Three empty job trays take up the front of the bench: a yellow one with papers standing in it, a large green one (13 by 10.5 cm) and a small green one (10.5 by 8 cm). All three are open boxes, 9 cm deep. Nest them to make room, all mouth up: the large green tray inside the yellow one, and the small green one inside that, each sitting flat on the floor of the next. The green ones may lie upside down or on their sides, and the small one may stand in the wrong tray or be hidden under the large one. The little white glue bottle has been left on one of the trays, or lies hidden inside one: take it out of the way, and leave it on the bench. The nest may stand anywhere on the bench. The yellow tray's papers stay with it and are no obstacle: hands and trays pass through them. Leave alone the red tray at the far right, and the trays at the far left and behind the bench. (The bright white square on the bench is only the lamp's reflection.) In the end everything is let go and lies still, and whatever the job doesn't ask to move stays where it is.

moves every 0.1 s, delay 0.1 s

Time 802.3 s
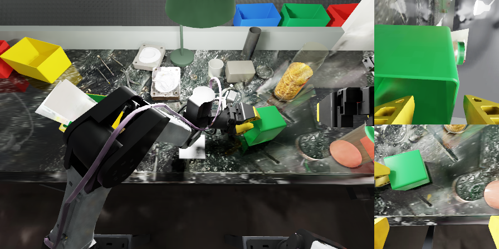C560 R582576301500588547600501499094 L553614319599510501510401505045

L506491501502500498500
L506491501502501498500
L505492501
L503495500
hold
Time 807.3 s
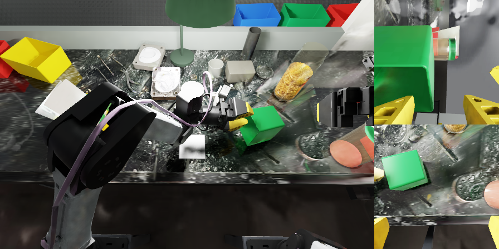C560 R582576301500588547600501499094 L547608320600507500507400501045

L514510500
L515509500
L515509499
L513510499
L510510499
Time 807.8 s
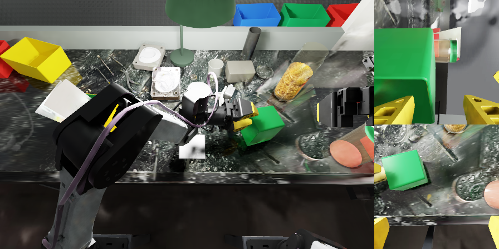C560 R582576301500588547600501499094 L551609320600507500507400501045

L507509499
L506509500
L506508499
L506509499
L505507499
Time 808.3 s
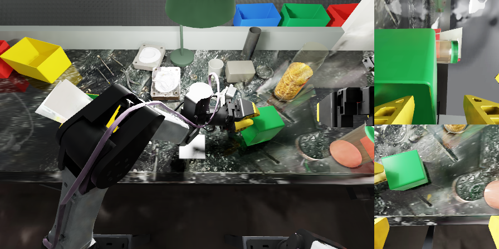C560 R582576301500588547600501499094 L552610320600508500508400502045

L503505499
hold
hold
hold
hold
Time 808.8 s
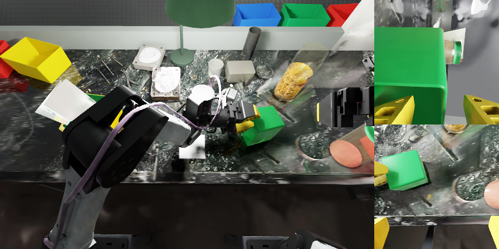C560 R582576301500588547600501499094 L553612320600508501508400504045

hold
L490499500
L481498500
L476498500
L479495499
L481486500504502497500
L483481498505502496500
L483481496505503497500
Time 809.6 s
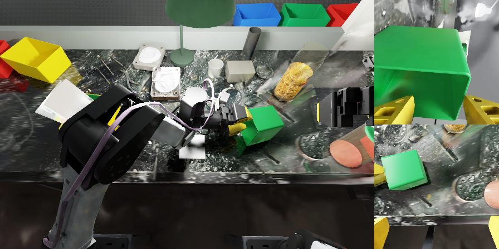C560 R582576301500588547600501499094 L548616320599511501511401508045

L483480496505502497500
L485477497505502497500
L485477497506502496500
L485478497506502496500
L486480497506502497500
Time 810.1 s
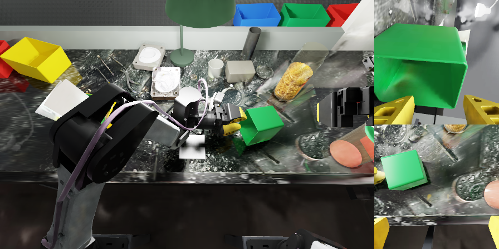C560 R582576301500588547600501499094 L544616320599511501511401509045

L490480496506502497500
L493479496506503497500
L494480496506503497500
L494481496505502497500
L494481497505502497500
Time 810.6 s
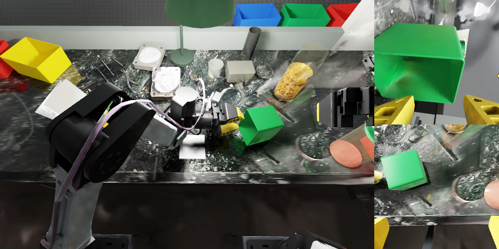C560 R582576301500588547600501499094 L542615320599511501510401508045

L495483498505501497500
L497489499504501498500
L499497499
L500502499
L500503499
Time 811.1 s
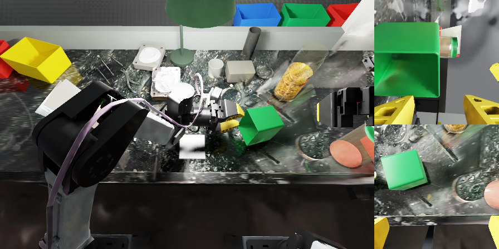C560 R582576301500588547600501499094 L541610319600508500508400503045

L500503500
L500502500
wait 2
L510502500
L518502500
L524503501
L522505502
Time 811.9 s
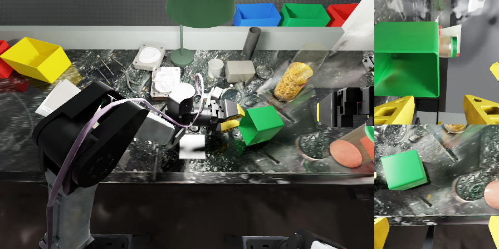C560 R582576301500588547600501499094 L542609319600507499507400501045

L520511502497499502500
L517518503495498503500
L516519504495498503500
L516518503495498503500
L515516503495498503500
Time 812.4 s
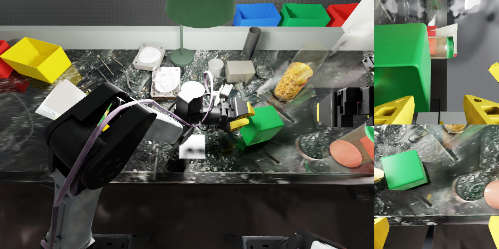C560 R582576301500588547600501499094 L548607319600505498505400498045

L515516503495498503500
L515516503495498503500
L513517503494498503500
L509517503494498503500
L507517503494498503500
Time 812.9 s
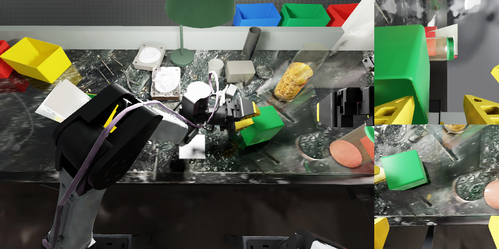C560 R582576301500588547600501499094 L551607319600505499505400498045

L506517503495498503500
L506517503495498503500
L506517502495499503500
L505514501495499503500
L503509500497499502500
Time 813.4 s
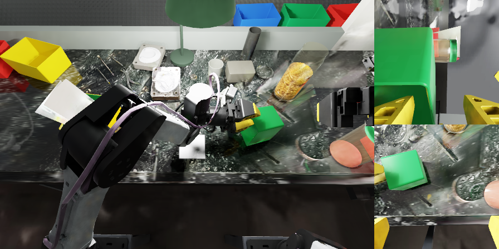C560 R582576301500588547600501499094 L552610320600507500507400501045

L502502500
hold
hold
hold
hold
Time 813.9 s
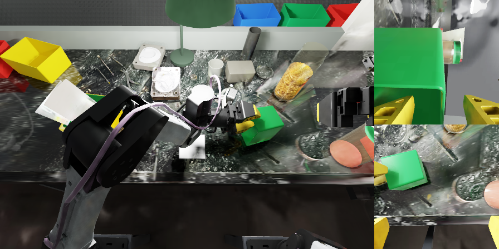C560 R582576301500588547600501499094 L553611320600508500508400503045

hold
L489499500
L481499500
L475498500
L478494499
L480485500503501497500
L483480498504502497500
L483480497504502497500
